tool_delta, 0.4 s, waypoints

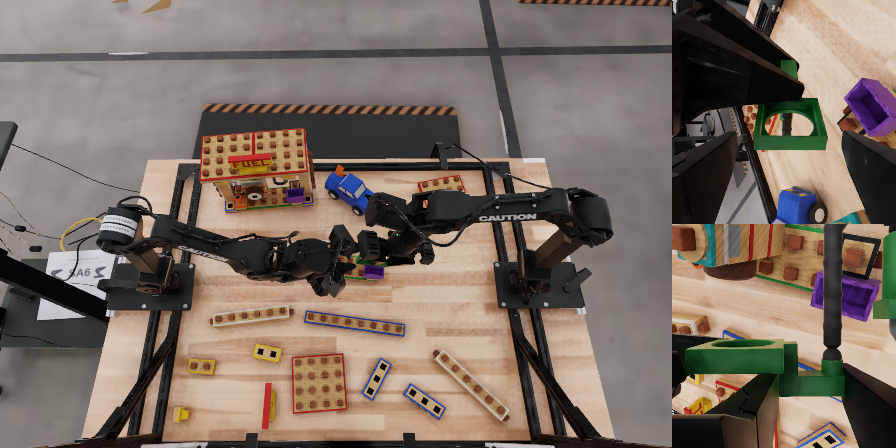R 93 891 310, -40 90 -15, 91 42 6, 31. L 34 874 318, 82 49 30, -36 84 -40, 55. Camera 1050, -1 91 42, 100 1 0

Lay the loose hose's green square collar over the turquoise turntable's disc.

R500500500500500500484 L501500506500501500469
